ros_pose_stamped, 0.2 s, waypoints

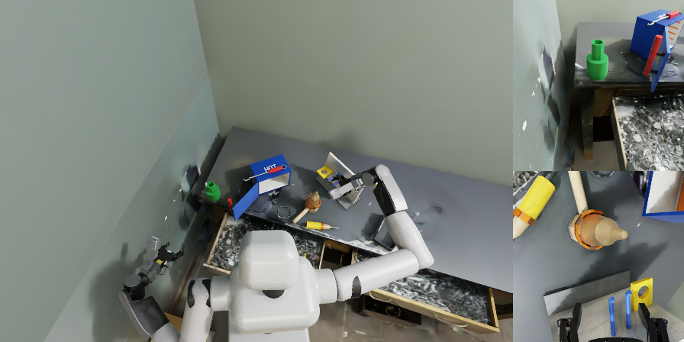R 482 -370 202, 35 26 -90, 82 38 43, 70. L 257 415 132, 74 -33 -58, -39 -92 3, 70. Camera -161 42 1340, 56 -2 -83, -6 -100 -2
right_pose: {position: {x: 0.4824, y: -0.3702, z: 0.2021}, orientation: {x: 0.516, y: 0.826, z: 0.211, w: 0.083}}
right_gripper: {position: 0.0704}
left_pose: {position: {x: 0.2572, y: 0.4154, z: 0.1323}, orientation: {x: 0.872, y: -0.172, z: 0.446, w: 0.104}}
left_gripper: {position: 0.0704}

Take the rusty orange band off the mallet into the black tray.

right_pose: {position: {x: 0.4837, y: -0.3689, z: 0.1998}, orientation: {x: 0.507, y: 0.832, z: 0.209, w: 0.086}}
